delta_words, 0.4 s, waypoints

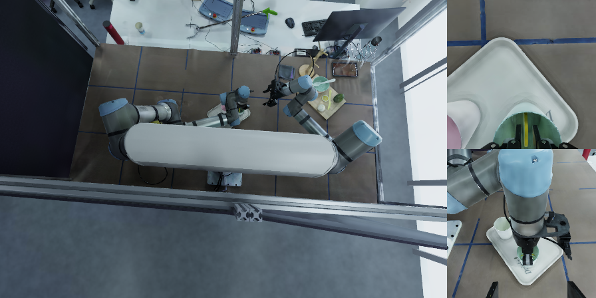R 280 1299 589, -65 76 1, 6 4 100, 87. L 139 1513 596, 0 100 0, 100 0 -8, 18. Camera 1581, 1 98 18, 100 -1 0

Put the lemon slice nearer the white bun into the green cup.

R right 0 tipaway 0 open 1 L left 1 up 46 tipaway 0 close 1
